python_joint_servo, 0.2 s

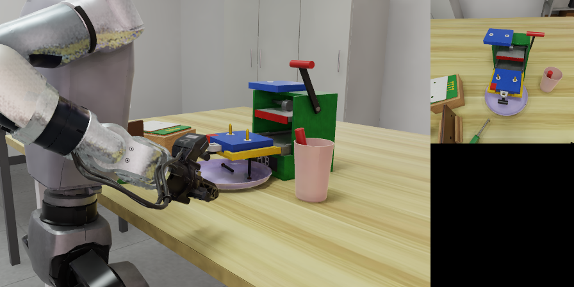R joints 62 -25 0 -34 14 -5 17, 121 -174 66, 84 24 -50, -27 96 0, 21. L joints 23 55 -12 22 36 -13 51, 221 352 88, 100 7 2, -2 0 100, 20. Camera -265 -676 291, 61 76 -22, 78 -62 0
right.servo_j([1.088, -0.429, 0.002, -0.587, 0.246, -0.094, 0.303])
right.gripper.move(0.021)
left.servo_j([0.410, 0.962, -0.208, 0.384, 0.621, -0.227, 0.896])
left.gripper.move(0.020)

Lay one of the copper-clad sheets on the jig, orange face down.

right.gripper.move(0.020)
left.servo_j([0.384, 0.948, -0.232, 0.422, 0.630, -0.234, 0.886])
left.gripper.move(0.021)
